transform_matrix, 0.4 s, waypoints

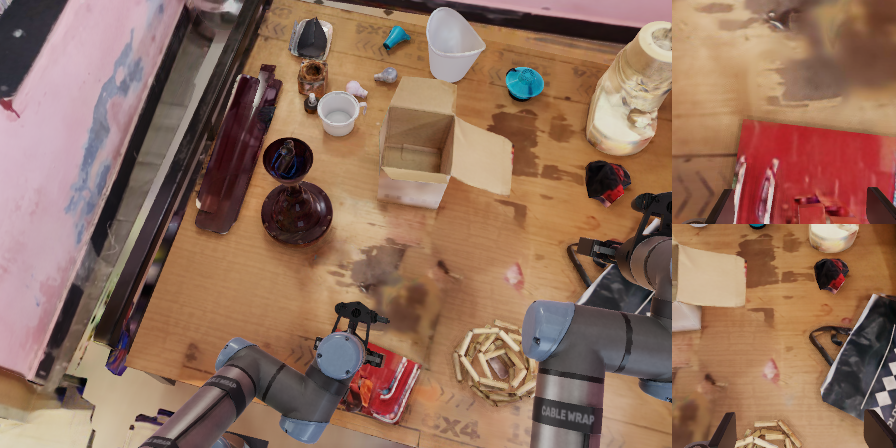R 462 -371 473, 47 -2 -88, -3 -100 0, 87. L 294 31 97, 26 -4 -96, -5 -100 2, 87. Camera -4 -2 1363, 42 10 -90, 22 -97 0
right matrix: 0.882 -0.032 0.471 0.462 -0.027 -0.999 -0.016 -0.371 0.471 0.002 -0.882 0.473; gripper: 0.087
left matrix: 0.964 -0.055 0.262 0.294 -0.047 -0.998 -0.036 0.031 0.263 0.023 -0.964 0.097; gripper: 0.087

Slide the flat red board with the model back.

right matrix: 0.882 -0.032 0.471 0.462 -0.027 -0.999 -0.017 -0.371 0.471 0.002 -0.882 0.473
left matrix: 0.959 -0.193 0.208 0.151 -0.188 -0.981 -0.044 0.010 0.213 0.003 -0.977 0.092; gripper: 0.088
